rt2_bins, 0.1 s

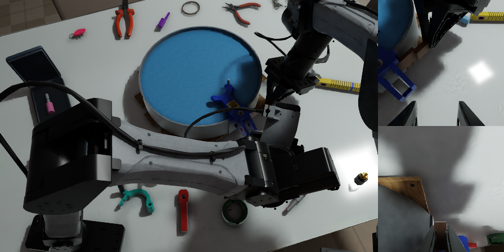R 347 -89 54, -34 36 -87, -73 -68 1, 9. L 222 -84 116, 78 -11 -61, -12 -99 2, 35. Camera -88 -1 737, 46 12 -88, 13 -99 -7

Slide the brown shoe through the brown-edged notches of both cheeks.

0 128 128 128 128 128 128 255 128 128 128 128 128 128 167
